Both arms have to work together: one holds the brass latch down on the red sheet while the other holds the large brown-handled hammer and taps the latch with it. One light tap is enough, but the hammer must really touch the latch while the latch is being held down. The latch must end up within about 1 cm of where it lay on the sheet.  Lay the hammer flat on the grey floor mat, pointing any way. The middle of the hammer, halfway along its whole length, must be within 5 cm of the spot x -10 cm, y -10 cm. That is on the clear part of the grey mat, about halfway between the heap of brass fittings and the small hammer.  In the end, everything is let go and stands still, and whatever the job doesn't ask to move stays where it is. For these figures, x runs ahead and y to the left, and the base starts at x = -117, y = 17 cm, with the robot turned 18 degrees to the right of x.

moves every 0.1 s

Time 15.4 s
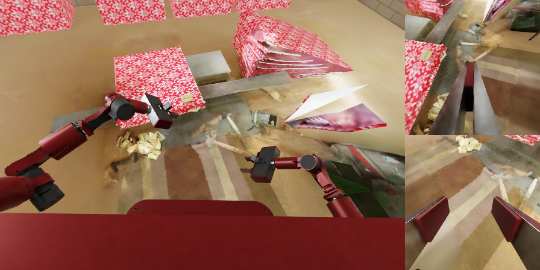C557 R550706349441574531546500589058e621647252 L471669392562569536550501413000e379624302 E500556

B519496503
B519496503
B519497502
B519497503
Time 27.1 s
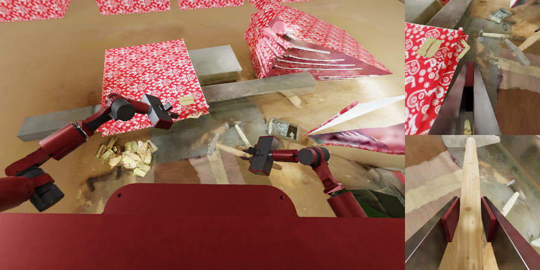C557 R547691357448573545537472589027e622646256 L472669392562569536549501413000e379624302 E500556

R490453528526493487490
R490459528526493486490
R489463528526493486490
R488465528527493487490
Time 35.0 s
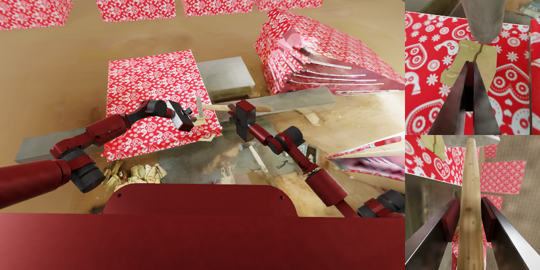C557 R532663399458529586485404525027e615641276 L492691404563569536549501413000e410616312 E500556

L500503498
L499502500
L500502500
hold
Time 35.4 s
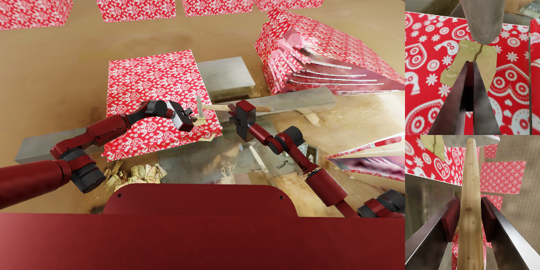C557 R532663399458529586485404525027e615641276 L492691404563569536549500413000e410616312 E500556

hold
L499501499
hold
hold
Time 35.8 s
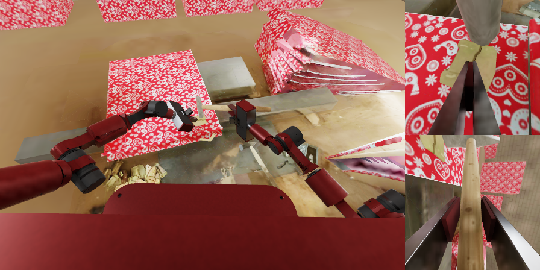C557 R532663399458529586485404525027e615641276 L493691404563569536549501413000e410616312 E500556

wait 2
R499510500
R500519500
R500524500
R499525500
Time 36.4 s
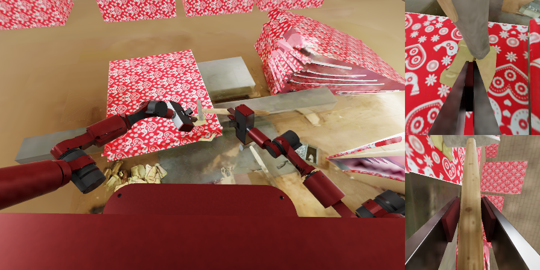C557 R533669399458529586485404526027e614641275 L493691404563569536549501413000e410616312 E500556

R499515500
R500504500
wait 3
L500501500
R500495499
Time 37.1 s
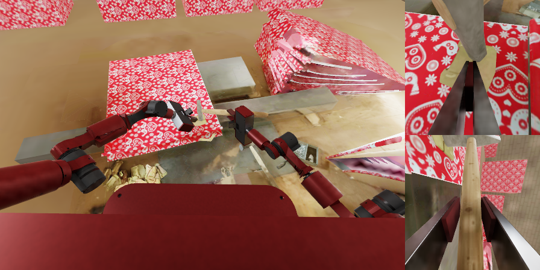C557 R532671400458529586487404526027e613642275 L493691404563569536549500413000e410616312 E500556

R500489499500501499490
R504479493495501501490 L499497499
R507470487491500503490 L498492498
R515473473483500507490 L492483496
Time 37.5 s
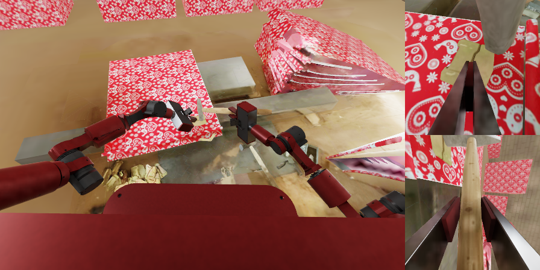C557 R533664396458535584486406532027e616641275 L492690403563569535549500413000e408617311 E500556

R524481459475501510490 L487476494
R528495454472501509490 L480472490501500500540
R526504452471501510490 L473470486501500500540
R522513452472502510490 L469473484500500501536
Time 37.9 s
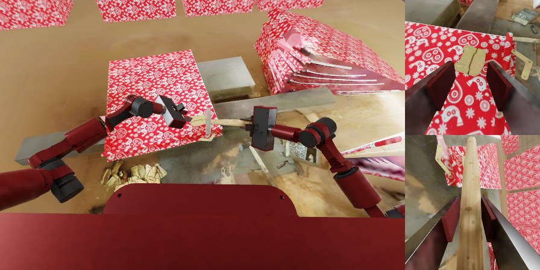C557 R544661373451562561501430571027e631638272 L482676398563569536549500413047e391622307 E500556

R517520451472502510490 L467474483500500501517
R507529450473503510490 L467478482
R500537451474504509490 L467481483
R491543455478504508490 L472485486
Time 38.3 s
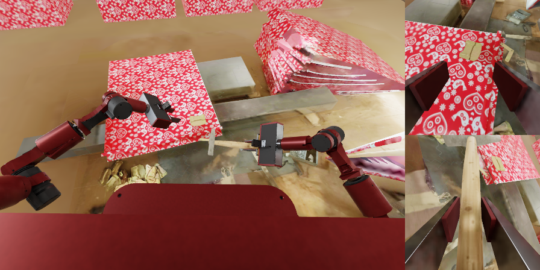C557 R546675352443574537513464592027e634639265 L469666390563569535548501413058e376623302 E500556

R484546460481504507490 L477489488
R478548466483504506490 L485492492
R475548470485504505490 L490495496e494503494
R468547480487504505490 L496498498e499504496
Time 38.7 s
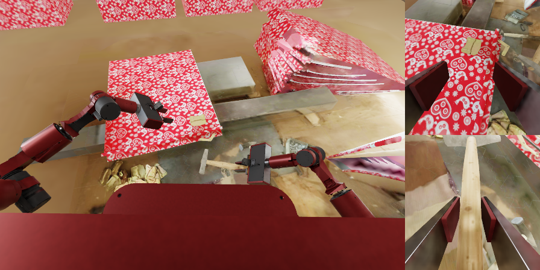C557 R539693339439576523519486597027e628644258 L463663388562570535549500413058e370624299 E500556

R462547489487505504490
R457537508491504503490
R454529523496503502490
R460520528499502501490
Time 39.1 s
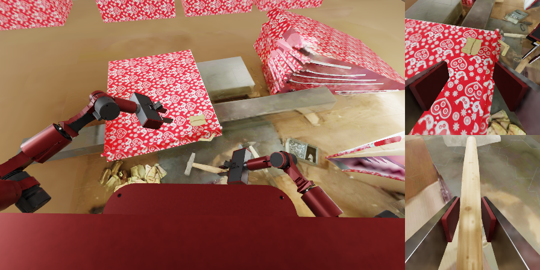C557 R520711343437576517526499597027e609646264 L463663387562570535549500413058e370624299 E500556

R468516526499501501490
R476512521
R482510514
R489509509
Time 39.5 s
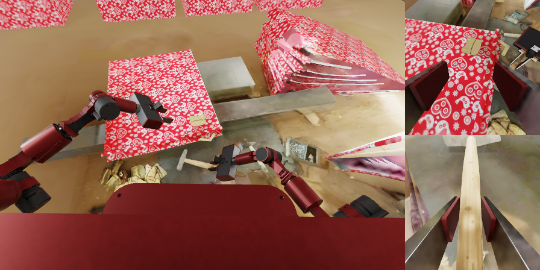C557 R511717351437576517526500597027e597644273 L463663387562570535549500413058e370624299 E500556

R492507506500502500490
R495506503
R498505501
R500503501
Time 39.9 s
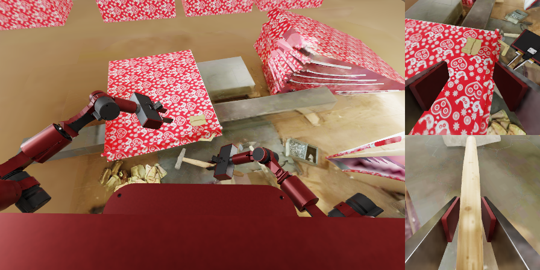C557 R509718353437575519527499596027e595644274 L463663387562570535549500413058e370624299 E500556

hold
hold
hold
R499501500499500500532
R500501500500500500532
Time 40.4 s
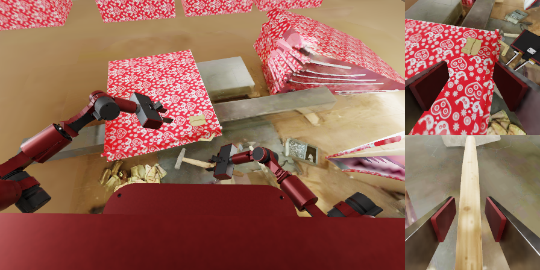C557 R509718353437575519527499596049e594644274 L463663387562570535549500413058e370624299 E500556

R500500500500500500517
hold
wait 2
R504494498
R508487498
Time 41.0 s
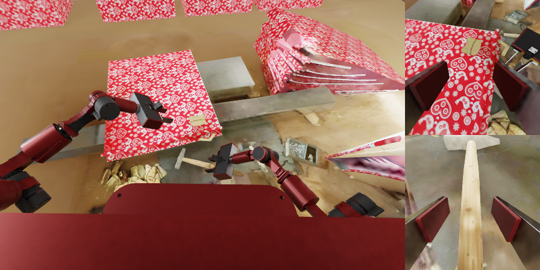C557 R509716353436575518527499596058e596644274 L463663387562570535549500413058e370624299 E500556

R515473497
R519461495
R519460495
R516462496
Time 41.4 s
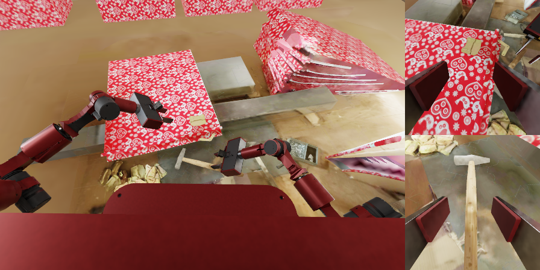C557 R516700351436575518527500596058e605644272 L463663387562570535549500413058e370624299 E500556

R511474498
R507485499
R504493499
hold
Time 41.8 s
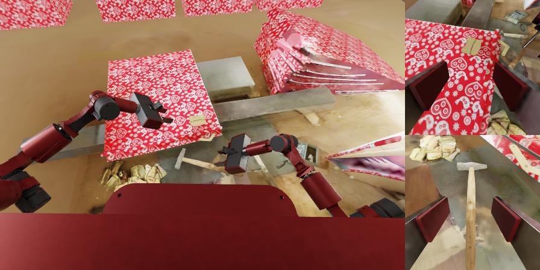C557 R518693350436575518527499596058e609644272 L463663387562570535549500413058e370624299 E500556

hold
hold
hold
hold
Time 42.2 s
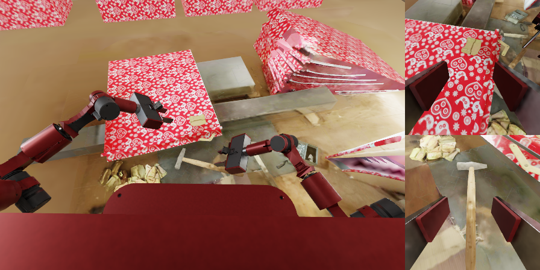C557 R518693350436575518527499596058e609644272 L463663387562570535549500413058e370624299 E500556

hold
hold
hold
hold
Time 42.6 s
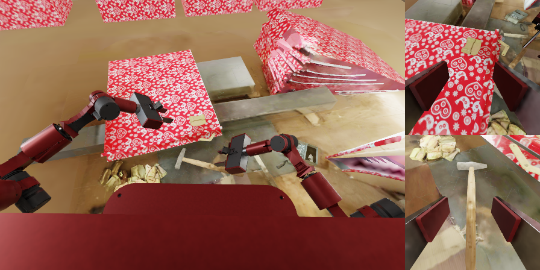C557 R518693350436575518527499596058e609644272 L463663387562570535549500413058e370624299 E500556

hold
hold
hold
hold
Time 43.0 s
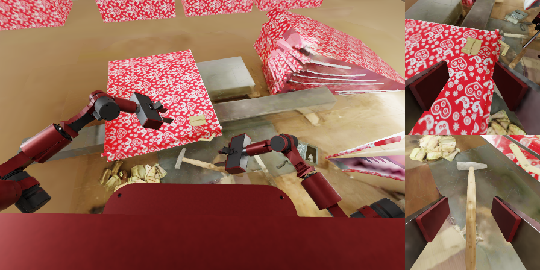C557 R518693350436575518527499596058e609644272 L463663387562570535549500413058e370624299 E500556

done
